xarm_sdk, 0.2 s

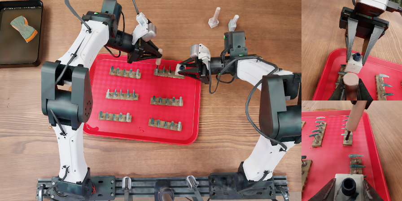R 373 -83 84, 14 91 -39, 98 -17 -5, 28. L 402 5 141, -16 -90 -41, -95 2 31, 13. Camera 20 34 891, 29 -1 -96, -3 -100 0
right.set_servo_cartesian([373.1, -82.8, 83.8, -172.6, -66.7, 73.1])
right.set_gripper_position(247)
left.set_servo_cartesian([402.2, 4.8, 141.2, 142.6, -59.1, -58.3])
left.set_gripper_position(113)

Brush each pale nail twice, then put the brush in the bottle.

right.set_servo_cartesian([372.9, -82.8, 83.6, -172.3, -66.8, 72.9])
right.set_gripper_position(0)
left.set_servo_cartesian([407.6, 19.6, 119.2, 141.3, -55.6, -54.5])
left.set_gripper_position(0)
